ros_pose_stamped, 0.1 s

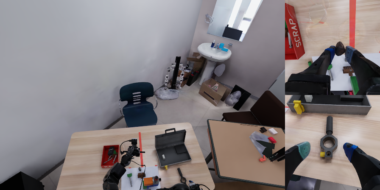R 151 -304 46, 88 17 -45, 19 -98 0, 63. L 369 64 123, 30 -2 -95, -10 -99 -1, 20. Camera -103 26 1256, 70 -5 -71, -8 -100 -1
right_pose: {position: {x: 0.1510, y: -0.3038, z: 0.0461}, orientation: {x: -0.849, y: -0.080, z: -0.520, w: 0.050}}
right_gripper: {position: 0.0631}
left_pose: {position: {x: 0.3686, y: 0.0636, z: 0.1230}, orientation: {x: 0.987, y: -0.051, z: 0.154, w: 0.002}}
left_gripper: {position: 0.0196}

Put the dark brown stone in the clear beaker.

right_pose: {position: {x: 0.1529, y: -0.3044, z: 0.0420}, orientation: {x: -0.851, y: -0.086, z: -0.516, w: 0.052}}
right_gripper: {position: 0.0639}
left_pose: {position: {x: 0.4120, y: 0.0970, z: 0.1405}, orientation: {x: 0.975, y: -0.051, z: 0.218, w: 0.006}}
left_gripper: {position: 0.0088}
